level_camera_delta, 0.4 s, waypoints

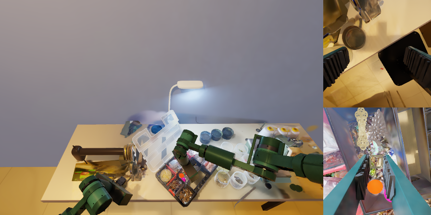R 137 836 347, 23 96 13, 48 0 -88, 19. L -187 782 231, 13 97 22, 86 0 -51, 80. Base. Camera 899, 0 71 71, 100 1 0

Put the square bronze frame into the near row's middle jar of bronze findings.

R500481498500500500497 L500500500500500500500 B500500500
